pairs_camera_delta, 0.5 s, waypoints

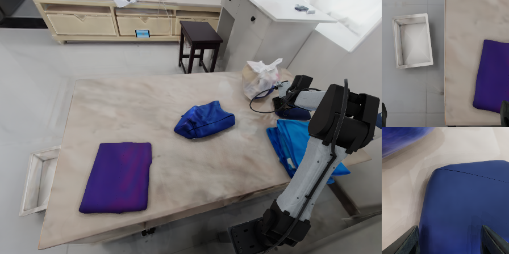R 464 -120 810, 28 -8 96, 93 -20 -30, 53. L -411 18 243, -22 13 97, 96 -16 24, 98. Camera 1011, 12 -58 -80

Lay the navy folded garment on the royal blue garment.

R: position x=-7 y=+15 z=+22 rotation rx=-1.9 ry=-0.7 rz=+0.2 grip=+1 | L: position x=+0 y=+0 z=+0 rotation rx=+0.1 ry=+0.0 rz=+0.0
